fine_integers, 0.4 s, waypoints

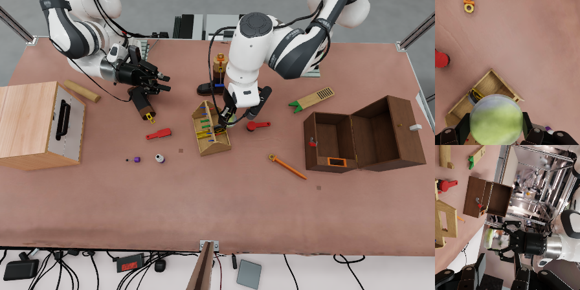R 402 -160 349, 22 97 -7, -24 13 96, 41. L 513 67 297, 14 -11 -98, 85 -49 17, 67. Camera 836 32 936, -32 -1 -95, -2 100 0
40204,-16050,34864,-404,20820,18822,4123,51338,6664,29714,25793,14820,977,6737

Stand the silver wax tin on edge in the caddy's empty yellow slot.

40191,-16040,34842,-401,20825,18826,4184,47329,1404,33191,24417,16392,1560,2692
